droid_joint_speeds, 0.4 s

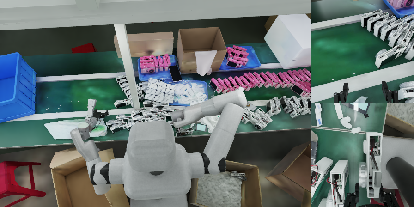R joints 107 33 -134 -118 -119 -53 -21, 291 -164 51, 0 -7 -100, -100 -10 0, 37. L joints 4 15 -25 -116 15 55 -52, 463 346 119, 79 -18 -59, -23 -97 -2, 70. Camera -134 3 1216, 49 -3 -87, -9 -100 -2

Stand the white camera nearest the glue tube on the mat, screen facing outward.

[0.01, 0.00, 0.01, 0.00, 0.00, -0.01, -0.01, 0.25, 0.00, 0.00, 0.00, 0.00, 0.00, 0.00, 0.00, 0.00]
